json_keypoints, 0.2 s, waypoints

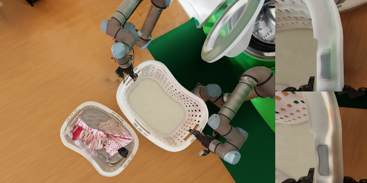R -398 -401 534, 7 51 -86, -11 -85 -51, 40. L -332 146 531, -6 -44 -89, 11 89 -45, 39. Camera -602 61 1700, 18 0 -98, 58 -81 10
{"right": {"points": [-406.5, -462.0, 637.1, -395.0, -375.7, 549.3, -401.6, -426.5, 518.8]}, "left": {"points": [-325.0, 199.3, 638.2, -328.6, 172.0, 517.8, -335.0, 119.9, 544.1]}}

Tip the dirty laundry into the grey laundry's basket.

{"right": {"points": [-392.1, -464.1, 547.5, -383.4, -394.5, 449.6, -385.6, -411.6, 439.4]}, "left": {"points": [-319.6, 192.1, 548.5, -325.3, 147.2, 436.9, -327.5, 129.3, 446.1]}}
